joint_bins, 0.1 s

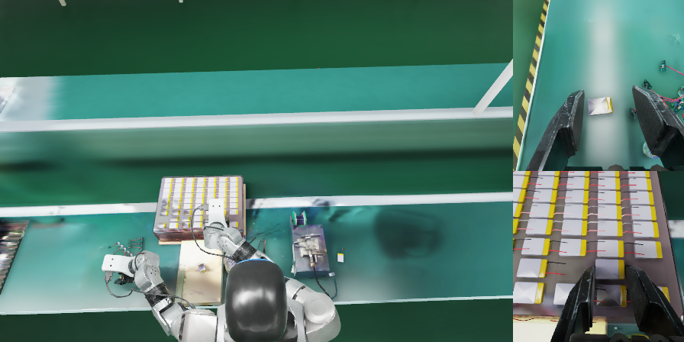R joints -76 31 5 50 42 37 -65, 364 125 108, 70 -1 -71, -1 -100 0, 28. L joints -18 31 38 9 -56 35 74, 202 467 41, -1 76 -65, 100 0 -2, 43. Camera -99 0 1066, 56 0 -83, -2 -100 -2

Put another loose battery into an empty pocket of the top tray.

127 128 128 129 128 127 128 52 128 128 128 128 128 128 128 133
